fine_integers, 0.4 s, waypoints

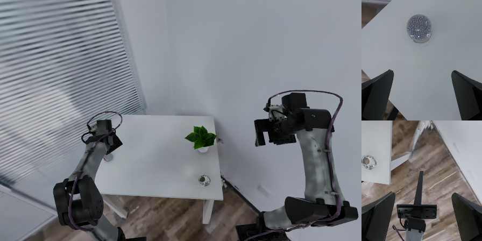R 267 -352 312, 49 1 -87, -2 -100 -2, 87. L 417 406 157, 49 47 -74, 66 -75 -4, 87. Camera -100 33 867, 70 -4 -71, -9 -100 -3
26748,-35195,31160,-30198,350,-7958,8700,41688,40585,15676,-25162,-9256,-9574,8700

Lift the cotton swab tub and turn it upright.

26747,-35194,31160,-30197,350,-7958,8700,44235,43277,12513,-24164,-10212,-10407,8700
